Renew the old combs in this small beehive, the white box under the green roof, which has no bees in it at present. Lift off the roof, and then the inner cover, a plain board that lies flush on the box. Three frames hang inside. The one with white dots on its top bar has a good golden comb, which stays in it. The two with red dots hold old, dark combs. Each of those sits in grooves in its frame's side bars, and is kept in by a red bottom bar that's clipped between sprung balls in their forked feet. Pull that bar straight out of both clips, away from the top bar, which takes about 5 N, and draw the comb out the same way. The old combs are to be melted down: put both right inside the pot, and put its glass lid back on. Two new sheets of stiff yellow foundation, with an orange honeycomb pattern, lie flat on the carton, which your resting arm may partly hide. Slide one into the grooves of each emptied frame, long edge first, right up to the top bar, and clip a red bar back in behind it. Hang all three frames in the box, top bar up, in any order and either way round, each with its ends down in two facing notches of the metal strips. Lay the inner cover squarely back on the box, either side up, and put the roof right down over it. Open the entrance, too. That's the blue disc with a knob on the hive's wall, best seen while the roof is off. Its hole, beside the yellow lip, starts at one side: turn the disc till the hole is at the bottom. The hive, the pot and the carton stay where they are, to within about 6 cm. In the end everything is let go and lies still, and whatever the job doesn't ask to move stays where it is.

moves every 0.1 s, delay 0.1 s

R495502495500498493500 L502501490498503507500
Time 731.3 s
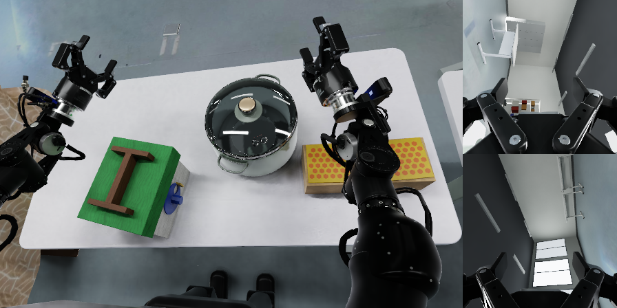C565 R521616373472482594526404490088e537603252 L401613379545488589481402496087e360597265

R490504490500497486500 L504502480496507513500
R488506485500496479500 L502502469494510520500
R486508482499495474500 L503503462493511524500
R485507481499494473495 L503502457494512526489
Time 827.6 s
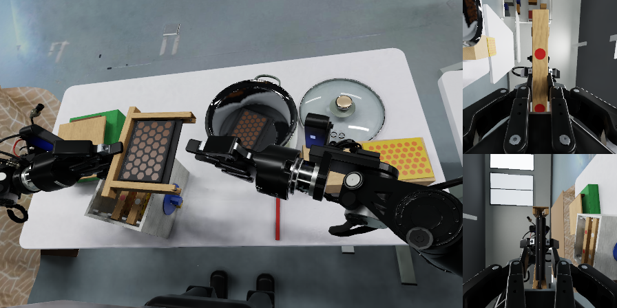C565 R461601298406506533494400500035e560562238 L434602298598491515490401503021e337577249

R470502499e493516514
R479506499
R482504499
R489501499
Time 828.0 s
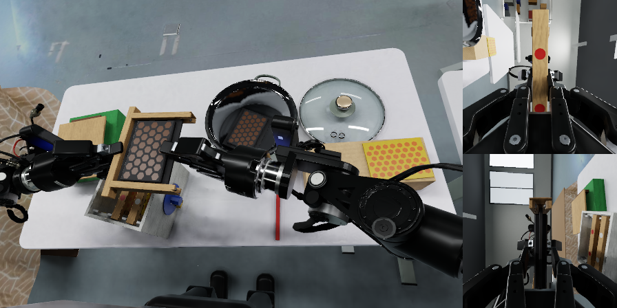C565 R452602298405505532494400500035e558566243 L434602298598491515490401503021e337577249

R495500499
R499499500499500500464
R500499500500500500464
R499499499500500500476
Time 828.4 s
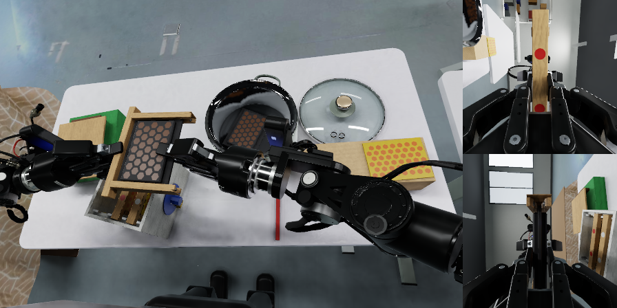C565 R451602298405506532494400500018e557567245 L434602298598491515490401503020e337577249

R499499499500500500482
R500499499500500500482
R500499500500500500482
R508498499
R517498497
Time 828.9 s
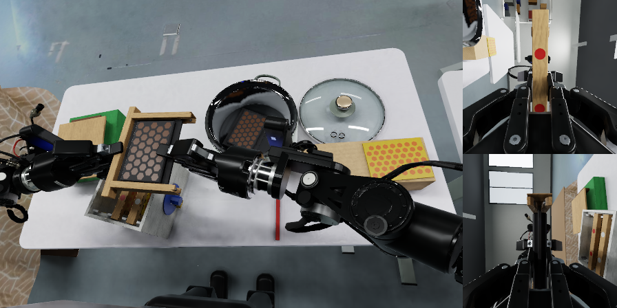C565 R452602298405506532494400500018e558567243 L434602298598491515490401503020e337577249

R530496496e515500476
R539496496e517499470
R544498496
R545498497
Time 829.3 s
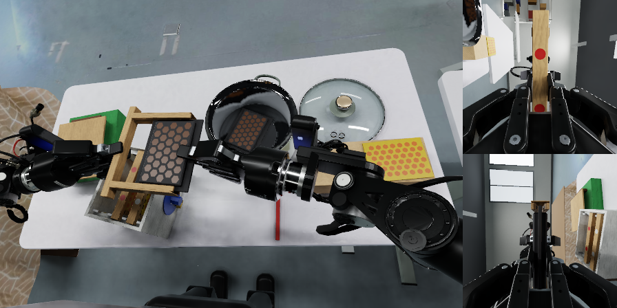C565 R465600295405505531494400500018e562565234 L434602298598491515490401503020e337577249

R543497498
R540498498
R531498498
R524499499e505504485
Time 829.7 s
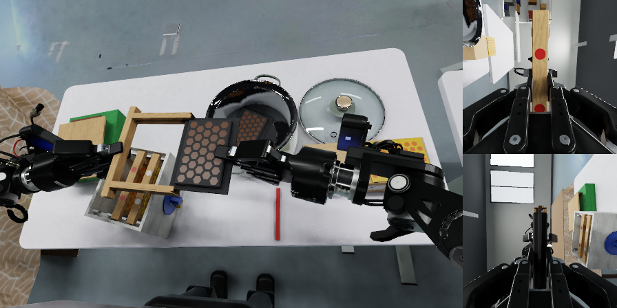C565 R480599294405506531494400500018e565563226 L434602298598491515490401503020e337577249

R512500499e503506490
R506505499
R501503498
hold
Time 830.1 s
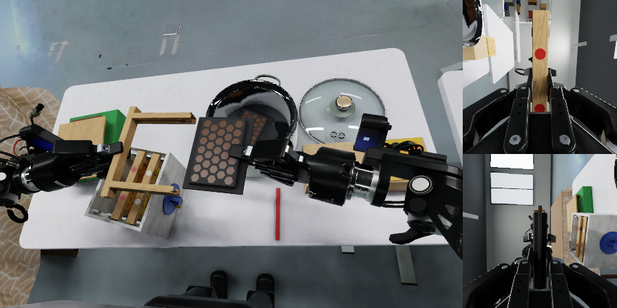C565 R483599294405506532494400500018e566564224 L434602298598491515490401503020e337577249

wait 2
R507512512497501493490
R513524525495504486490
R514532541494507480490
R511538549493508477490
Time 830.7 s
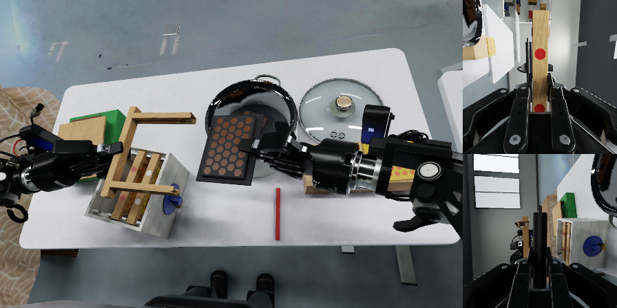C565 R488609303410526536476403509018e565563228 L434602298598491515490401503020e337577249

R501537555495510476490
R491536555496511476490
R486535552496508477490
R487535551495507477490
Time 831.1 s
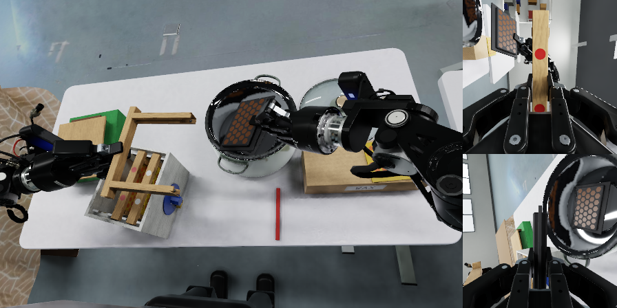C565 R490626325432558546447419523018e557564242 L434602298598491515490401503020e337577249

R486533543495504481490
R484530533495501486490
R484536522497500493490
R482540513
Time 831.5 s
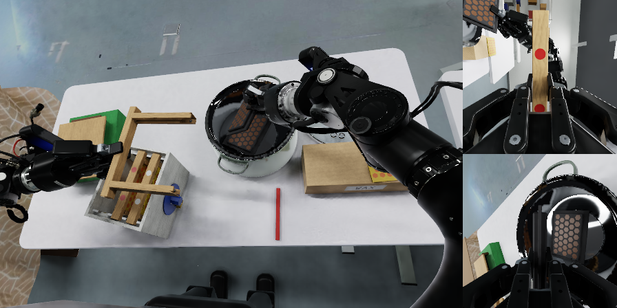C565 R486639340448573545433433531018e545567257 L434602298598491515490401503020e337577249

R486542506
R489538506
R492529503
R495523499
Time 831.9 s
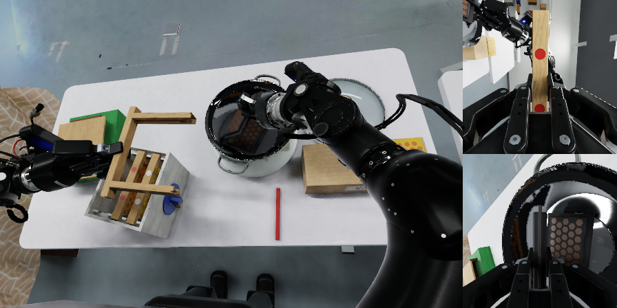C565 R483653343448573544433433531018e538575262 L434602298598491515490401503020e337577249

R498512499500500500516
R499505499500500500516
R499500500500500500514
hold
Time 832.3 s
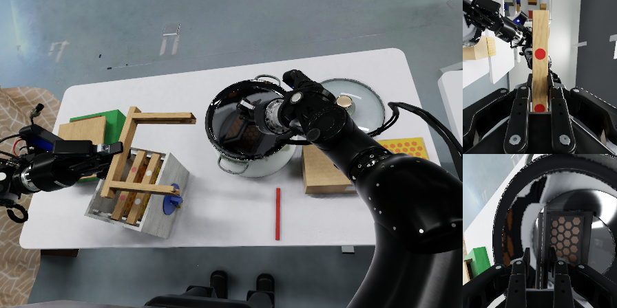C565 R482656343448573544433433531032e536578263 L434602298598491515490401503020e337577249

hold
hold
hold
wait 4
R505493496
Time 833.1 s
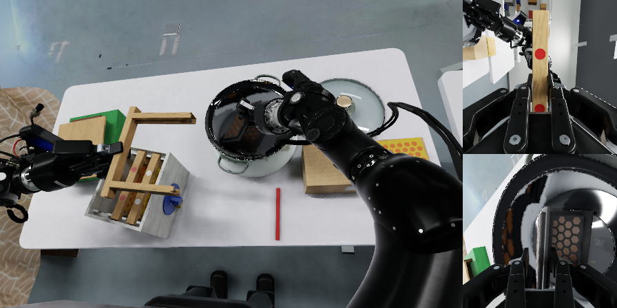C565 R482656343448573544433433531033e537577262 L434602298598491515490401503020e337577249

R510486492
R516478491
R517473491
R518462490
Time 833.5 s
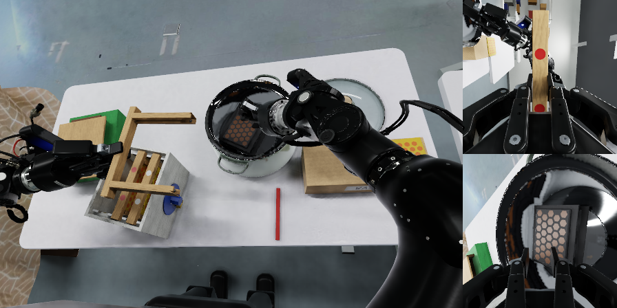C565 R485650338448574543432433531033e543571259 L434602298598491515490401503020e337577249

R519453490
R517455492
R515462494
R520481491499504500500
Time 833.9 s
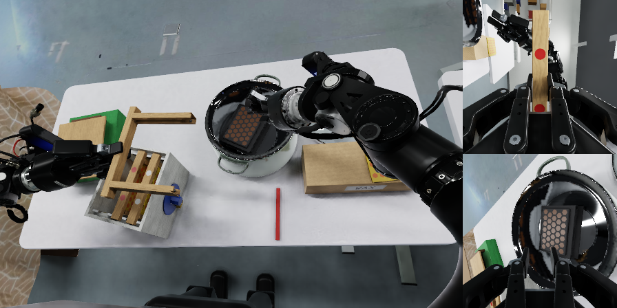C565 R491634333448574543432433531033e550563252 L434602298598491515490401503020e337577249

R525494489497507500500
R539509480494513500500
R549516475493517500500
R556522469493519501514
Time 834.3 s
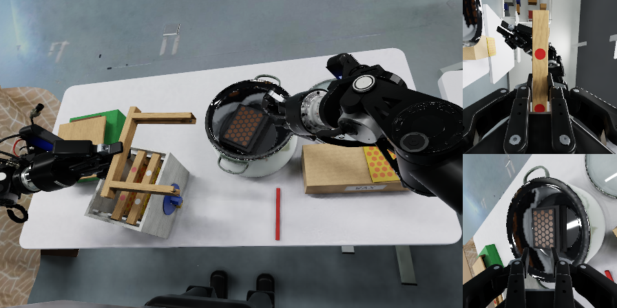C565 R504636326454576546439436546033e556560243 L434602298598491515490401503020e337577249

R557521468495520502514
R558522465498521502525
R557521464501522502518
R557523463502523500518
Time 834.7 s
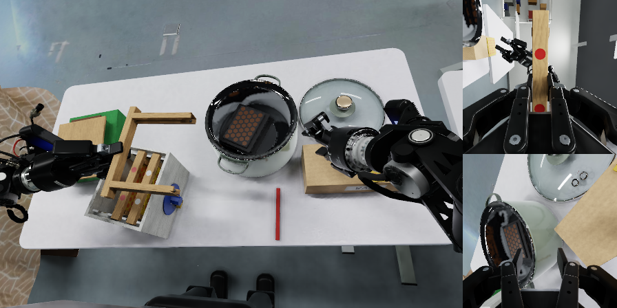C565 R525644313466576555457435563060e564560228 L434602298598491515490401503020e337577249

R558524464503523499510
R558527469504523499506
R559530473505523499500
R555533484505520501500
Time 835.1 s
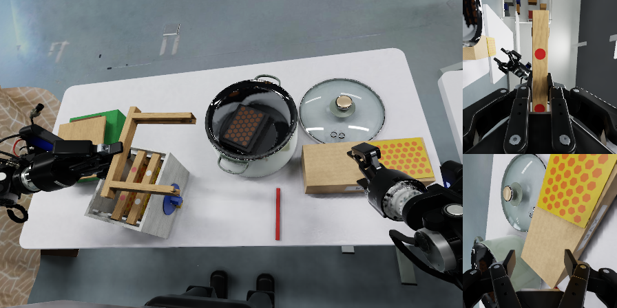C565 R547653302487571569478430568069e567561218 L434602298598491515490401503020e337577249

R553535492505518503500
R543532501504513505500
R532530504503509506500
R523521506503506504500
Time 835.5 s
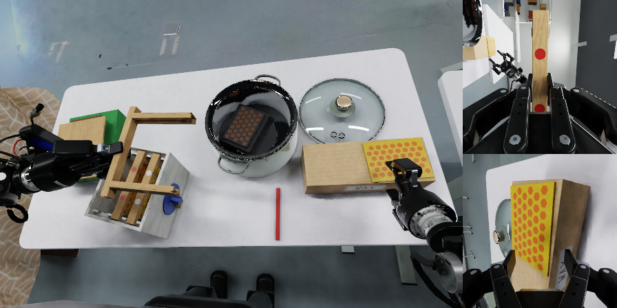C565 R566664302497565576497424565069e567567220 L434602298598491515490401503020e337577249

R515516504501504503500
R507508503
R502502501
hold
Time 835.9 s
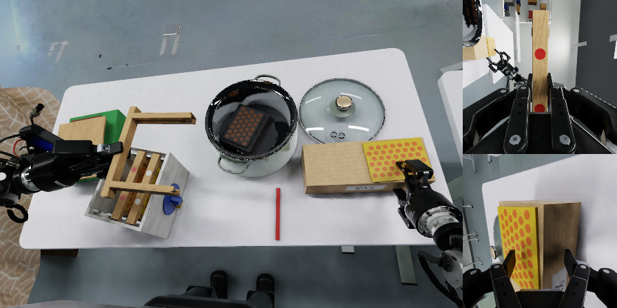C565 R569669303498565576501424565069e567571223 L434602298598491515490401503020e337577249

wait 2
R502504500
R502509499
R501511499
R500510499
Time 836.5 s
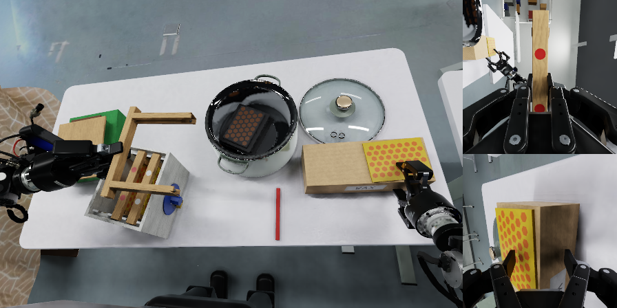C565 R570671303498564577501423564069e567573224 L434602298598491515490401503020e337577249

R500506500
R500504499
R500503491
R500503485
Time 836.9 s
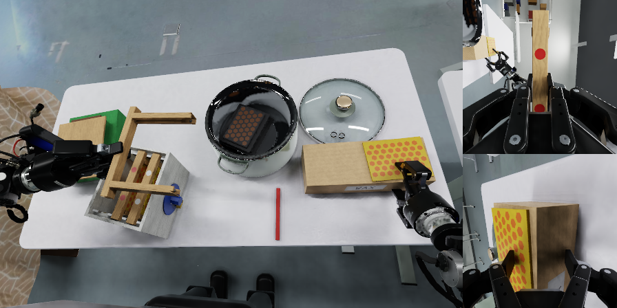C565 R570671304498563577501423563070e566573224 L434602298598491515490401503020e337577249

R501503480
R502503479
R502503480
R502503481
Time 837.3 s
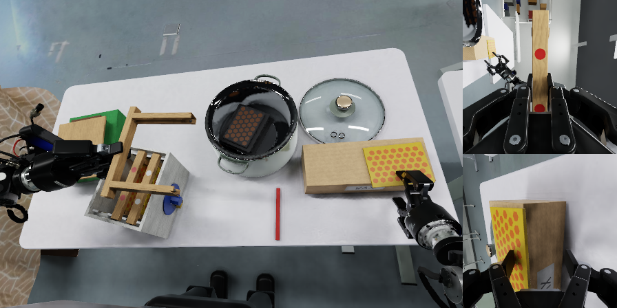C565 R569671297498563577501423563071e567572221 L434602298598491515490401503020e337577249

R502503487
R502503493
R502496496500500500500
R501489496
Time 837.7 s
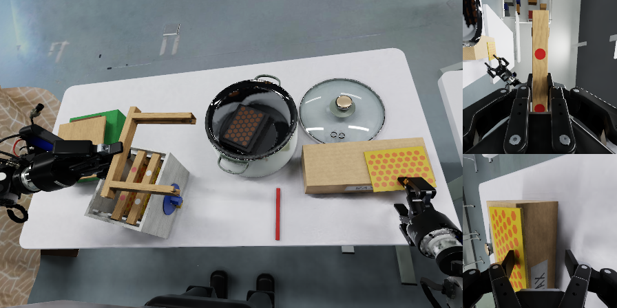C565 R570671294498564577501423564071e567572219 L434602298598491515490401503020e337577249

R501488498507502499493
R501490501514504498493
R499499497512504499487
R497502496509503499491e500517492
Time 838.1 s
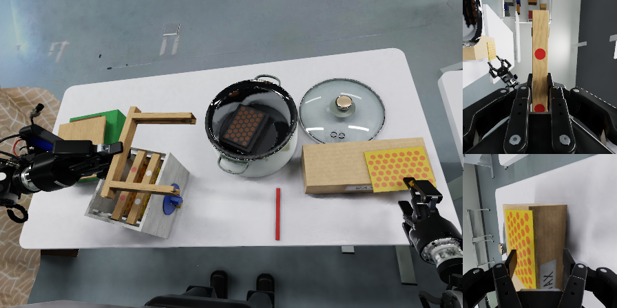C565 R570667294502552585502415552062e568573217 L434602298598491515490401503020e337577249

R498500498508503499494e501518486
R500503492507503499500
R501504492507503499493
R502506490506503499493
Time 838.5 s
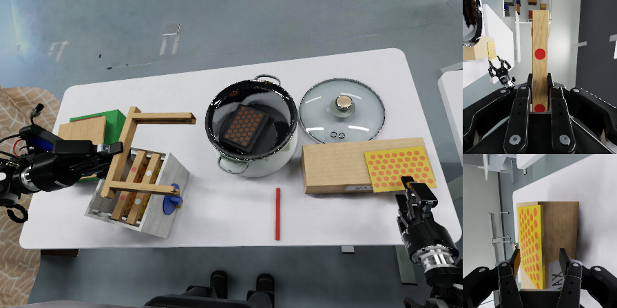C565 R569663296506539592502408538055e567581211 L434602298598491515490401503020e337577249

R501508488506504500495
R500506490507504500500
R500509489505503500495
R500508491504503500495
